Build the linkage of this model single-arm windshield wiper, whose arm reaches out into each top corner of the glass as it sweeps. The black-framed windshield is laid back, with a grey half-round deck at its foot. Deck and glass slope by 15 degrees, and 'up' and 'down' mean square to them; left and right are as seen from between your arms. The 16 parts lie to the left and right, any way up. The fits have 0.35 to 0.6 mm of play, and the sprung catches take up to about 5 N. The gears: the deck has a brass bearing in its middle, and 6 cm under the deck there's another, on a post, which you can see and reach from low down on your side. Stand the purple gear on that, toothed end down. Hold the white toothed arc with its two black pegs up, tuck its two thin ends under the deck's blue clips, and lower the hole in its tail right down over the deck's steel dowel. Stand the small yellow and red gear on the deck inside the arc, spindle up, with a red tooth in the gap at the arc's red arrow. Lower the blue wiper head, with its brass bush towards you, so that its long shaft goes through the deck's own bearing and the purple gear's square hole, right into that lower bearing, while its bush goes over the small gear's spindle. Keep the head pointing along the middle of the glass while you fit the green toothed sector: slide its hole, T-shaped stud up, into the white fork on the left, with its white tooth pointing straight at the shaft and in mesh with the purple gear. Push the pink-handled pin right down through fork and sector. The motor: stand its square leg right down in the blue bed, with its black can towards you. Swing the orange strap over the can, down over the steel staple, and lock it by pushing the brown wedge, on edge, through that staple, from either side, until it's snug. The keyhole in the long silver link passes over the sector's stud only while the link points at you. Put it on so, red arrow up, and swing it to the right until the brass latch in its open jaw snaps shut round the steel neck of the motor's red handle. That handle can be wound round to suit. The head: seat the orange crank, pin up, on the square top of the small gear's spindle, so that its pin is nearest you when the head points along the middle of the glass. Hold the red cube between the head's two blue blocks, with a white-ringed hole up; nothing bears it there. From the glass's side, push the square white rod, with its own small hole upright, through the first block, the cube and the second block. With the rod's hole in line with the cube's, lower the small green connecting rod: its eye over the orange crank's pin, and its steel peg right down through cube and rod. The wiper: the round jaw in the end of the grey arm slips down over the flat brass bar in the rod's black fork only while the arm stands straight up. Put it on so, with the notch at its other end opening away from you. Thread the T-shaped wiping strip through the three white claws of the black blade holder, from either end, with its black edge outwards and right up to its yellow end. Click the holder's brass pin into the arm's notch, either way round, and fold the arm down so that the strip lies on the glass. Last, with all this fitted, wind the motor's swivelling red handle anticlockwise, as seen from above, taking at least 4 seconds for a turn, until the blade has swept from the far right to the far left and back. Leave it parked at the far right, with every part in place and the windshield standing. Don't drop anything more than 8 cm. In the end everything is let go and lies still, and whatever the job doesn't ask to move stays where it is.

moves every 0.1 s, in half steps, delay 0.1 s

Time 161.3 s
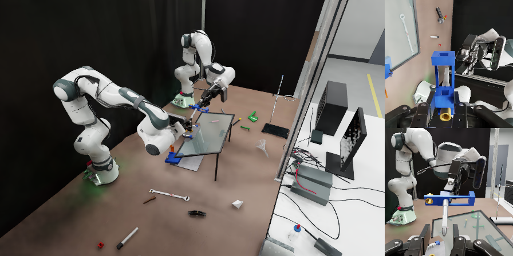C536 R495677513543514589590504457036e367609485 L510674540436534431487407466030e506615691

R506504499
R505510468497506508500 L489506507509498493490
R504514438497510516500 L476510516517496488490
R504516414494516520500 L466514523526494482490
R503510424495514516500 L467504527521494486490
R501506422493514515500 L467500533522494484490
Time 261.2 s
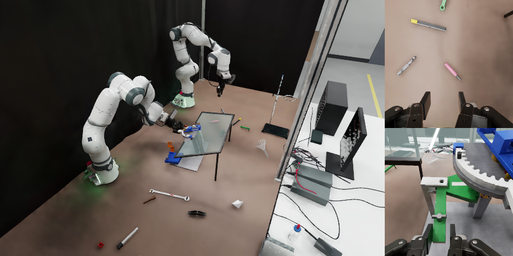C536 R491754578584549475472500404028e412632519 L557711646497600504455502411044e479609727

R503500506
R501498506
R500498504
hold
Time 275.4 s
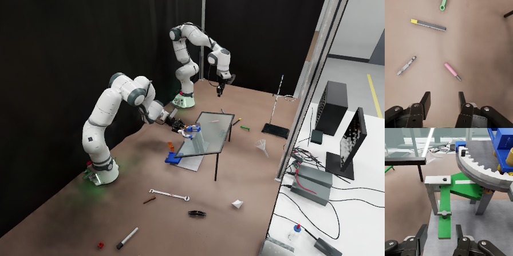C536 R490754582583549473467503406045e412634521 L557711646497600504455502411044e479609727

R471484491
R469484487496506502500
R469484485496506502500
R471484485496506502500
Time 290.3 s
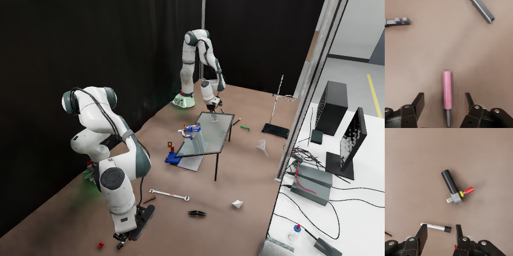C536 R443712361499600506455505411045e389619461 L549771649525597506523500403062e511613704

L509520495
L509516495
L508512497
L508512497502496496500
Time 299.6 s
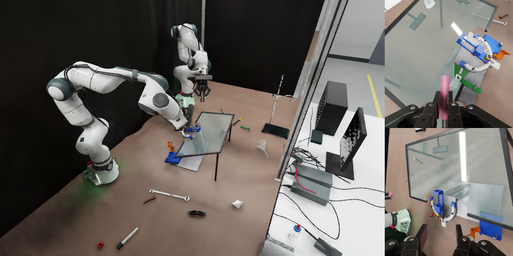C536 R490680508524576561483565426045e357609488 L519696595501583444400495491013e483610739

R517472578517504494500 L472472473482524494490
R520470590517502494500 L469470469479528492490
R515476572512502495500 L472476475484522495490
R517476574514502495500 L472478473484522495490
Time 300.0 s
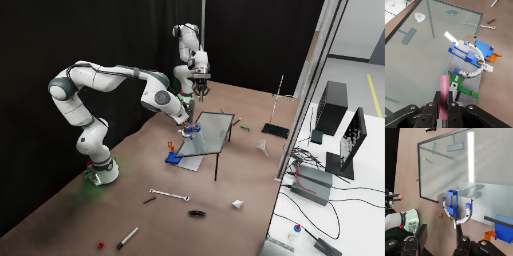C536 R492678519525572564485569429045e357609488 L516694592497578438400499503013e487610740

R521476578516504495500 L473476469482522494490
R524478591516502495500 L469474463479526492490
R520484570514502497500 L475480470484520495490
R523486574514502497500 L473482467484520495490
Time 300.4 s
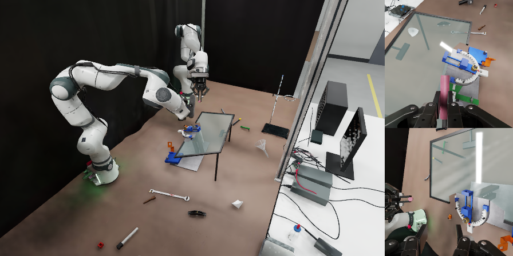C536 R493676530527568568488572432045e357609489 L513691589494573432401505514013e492610740

R529486579516502497500 L473480465482522494490
R532486591516502495500 L469476461479526492490
R528488571514502497500 L473480467484520495490
R529488575514500495500 L478484474490512499490
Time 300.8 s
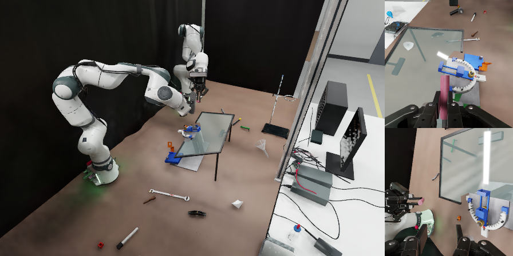C536 R495675541528565571490576435045e359609490 L511690586489567427404511524013e499611739

R533486579514500495500 L484484480496506502490
R538482592517498494500 L489484485
R535484574513498493500 L491484485
R538492570512498495500 L491484485
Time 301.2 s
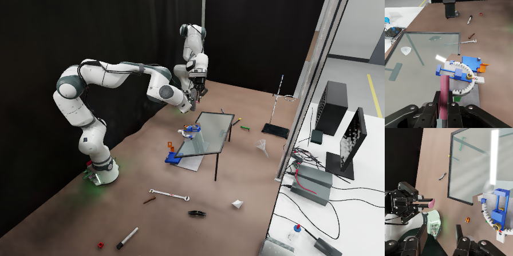C536 R496675552529561574491578439045e361609491 L510690585488566426404513527013e502611739

R540498562511500495500 L491484485
R540502562511500495500 L493490489
R537502556510500497500 L497496494
R534502547510500497500
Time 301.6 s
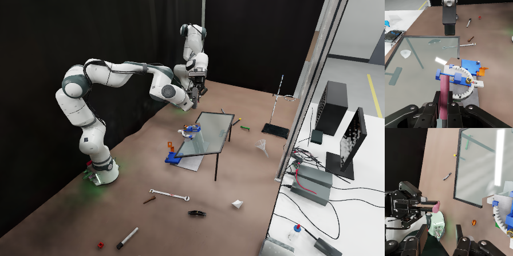C536 R499676560529559575493580440045e365609492 L509687583487565425405512527013e503611738

R533502539508500497500 L500504500
R531500533508500497500
R529498531508500499500
R529496529508500499500
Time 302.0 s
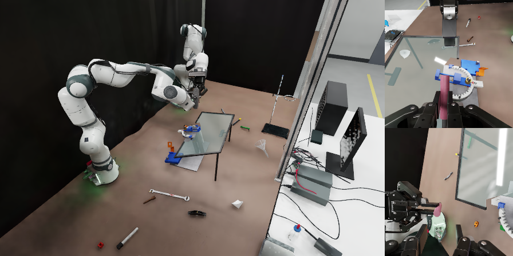C536 R500679565529558576493580441045e368609493 L509688583486565425405512528013e503611738

R529496529508500499500
R529498529506502497500
R528496527506502497500
R524494522506500497500
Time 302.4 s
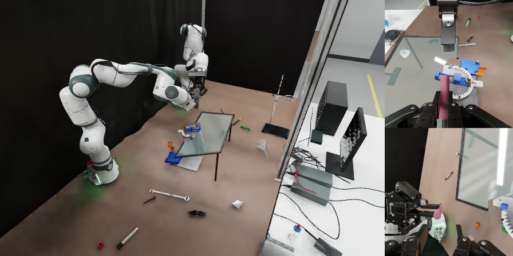C536 R501680567529559576493580441045e370609494 L509688583486565426405512528013e503611738

R522490518508500499500
R523488514508500499500
R521488512508502499500
R521488512508502499500
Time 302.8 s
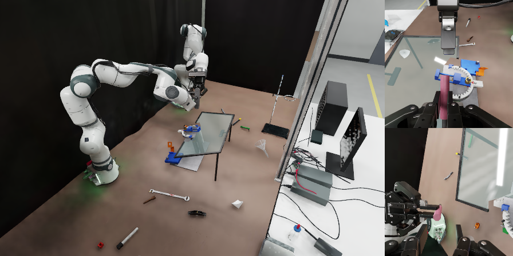C536 R502680568529558576493580441045e371609494 L509688583486565426405512528013e503611738

R517490510506500499500
R513494507
R508498505
hold
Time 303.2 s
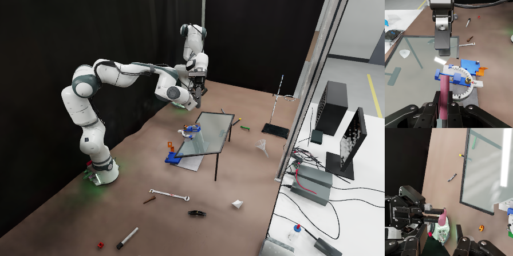C536 R504679569530556577494582443045e373610494 L509688583486565426405512528013e503611738

hold
R496498500
R494498497
R494498497
R494498497
R494498497
R494498497
R496498498
R496498498
R496498498
R496498498
R496498498
R496498498
R496500498
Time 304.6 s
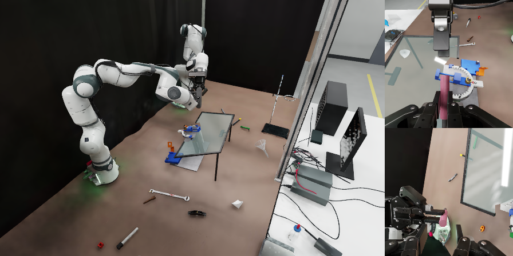C536 R505679570530556578494582443045e374610494 L509688583486565426405512528013e503611738

R496502498
R498502496
R498504496
R498504496
R498502498
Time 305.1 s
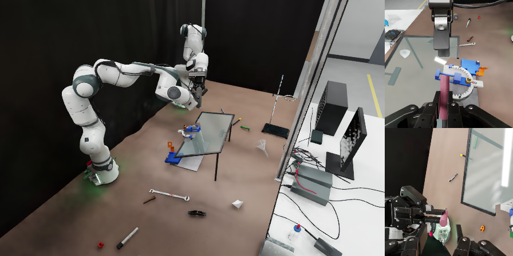C536 R505679570530556578494582443045e374610494 L509688583486565426405512528013e503611738

R503512514498502502500
R507520529
R509520529496502504500
R515524536496504504500
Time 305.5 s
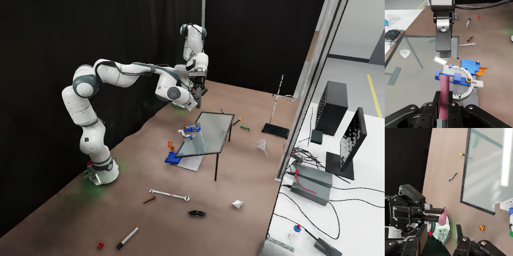C536 R504680571529556578494582443045e374610494 L509688583486565426405512528013e503611738

R521528538496504504500
R523526532496504504500
R525524532498504504500
R529522531
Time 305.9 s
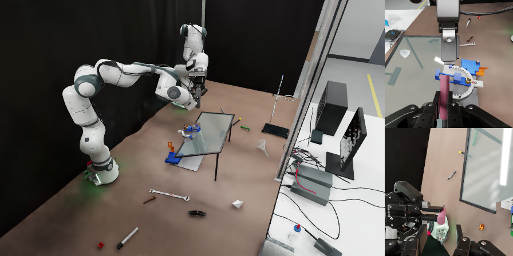C536 R503682573529557577494581442045e375610495 L509688583486565426405512528013e503611738

R531518531
R531516533
R531514533
R531514533
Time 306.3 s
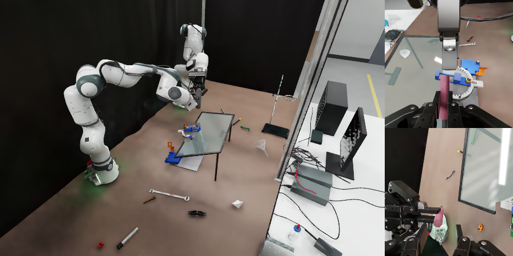C536 R504685575528558576493581441045e376610496 L509688583486565426405512528013e503611738

R531514533
R529512531
R527508529
R528506525
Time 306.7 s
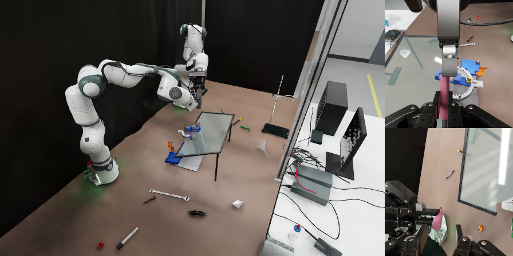C536 R505686577528558576493580441045e378611496 L509688583486565426405512528013e503611738

R526504522
R526502522
R524502522
R522504520
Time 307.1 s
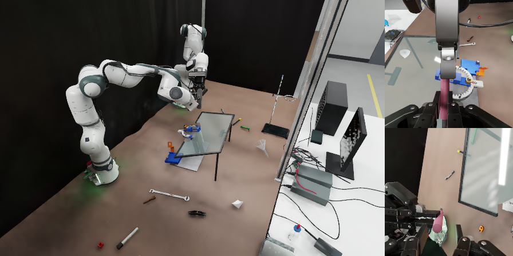C536 R506686578529558576493581441045e379611497 L509688583486565426405512528013e503611738

R515504513
R509504507
hold
R498496498
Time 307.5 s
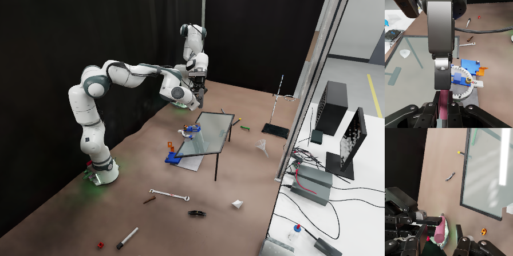C536 R508687580529558576491581442045e382612498 L509688583486565426405512528013e503611738

R496496496
R494496495
R494498495
R494498495
R494498495
R494498495
R494498495
R494498495
R494498495
R494500495
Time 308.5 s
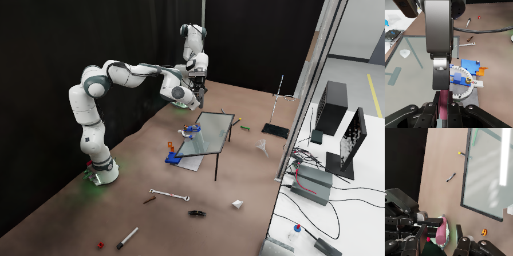C536 R509686580529558576492581442045e382612498 L509688583486565426405512528013e503611738

R494502495
R496504496
R498502498
hold
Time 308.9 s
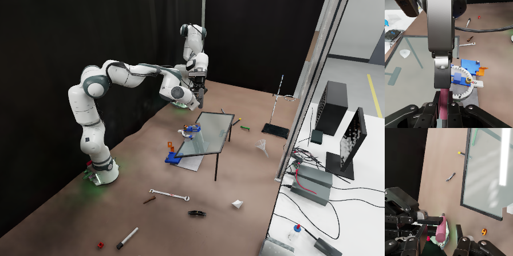C536 R508687580529558576492581442045e382612498 L509688583486565426405512528013e503611738

hold
hold
R500500498500500500460
R500500500500500500460
R500500500500500500460
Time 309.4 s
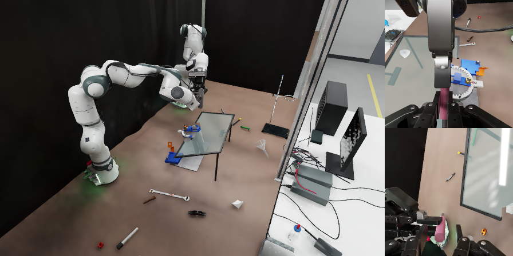C536 R508687580529558576491581442037e382612497 L509688583486565426405512528013e503611738

R500500500500500500472
R500500500500500500486
R500500500500500500486
R500500500500500500486
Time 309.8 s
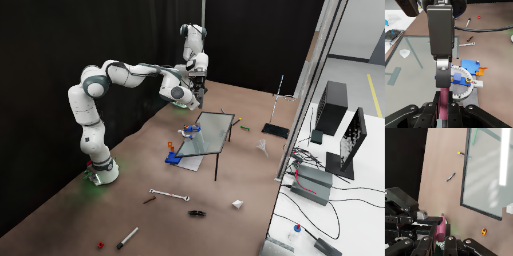C536 R508687580529558576491581442015e381612497 L509688583486565426405512528013e503611738

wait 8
L500500500498500500526
L500500500498500500526
L500500500498500500526
L500500500498500500517
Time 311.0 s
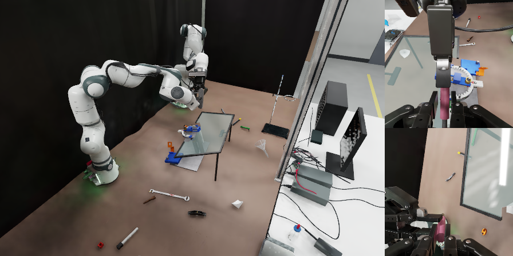C536 R508687580529558576491581442014e381612497 L509688583486565426405512528028e503611738

hold
hold
hold
hold
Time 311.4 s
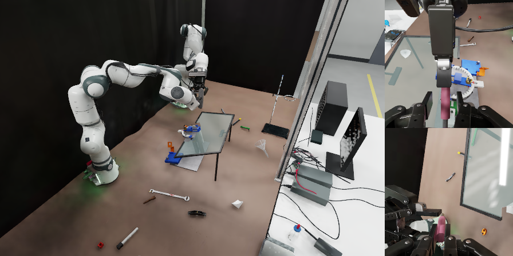C536 R508687580529558576491581442014e381612497 L509688583487565425405512527039e503611738

hold
hold
hold
hold
